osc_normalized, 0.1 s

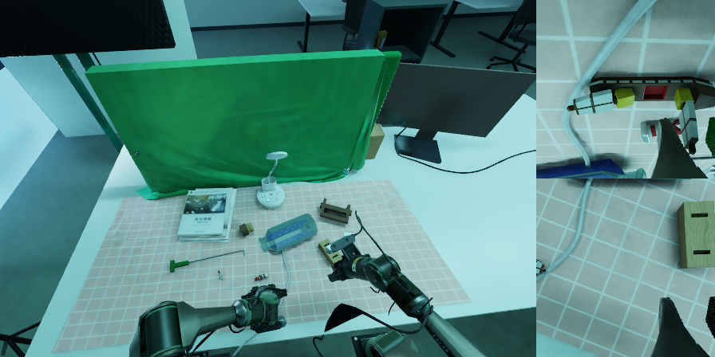R 222 -209 160, 40 15 -91, 36 -93 0, 28. L 192 43 56, 43 4 -90, -7 100 1, 28. Camera -42 31 916, 66 -4 -75, -8 -100 -2

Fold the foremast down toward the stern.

[0.000, 0.000, 0.000, 0.000, 0.000, 0.000, 0.42, -0.005, -0.026, 0.004, 0.004, 0.000, -0.005, 0.44]
